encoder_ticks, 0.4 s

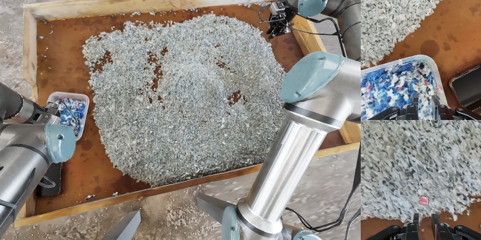R joints 61 -34 46 -102 -90 57, 797 -588 57, 0 0 -100, 100 8 0, 23. L joints 79 -81 119 -128 -90 -70, 492 347 75, 0 0 -100, -86 51 0, 23. Camera 252 19 730, 28 -14 -95, -20 -98 9
2746,1660,2571,889,1025,2695,23,2948,1129,3404,588,1023,1252,23

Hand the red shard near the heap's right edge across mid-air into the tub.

2745,1668,2566,895,1028,2694,22,2948,1130,3404,588,1023,1252,23
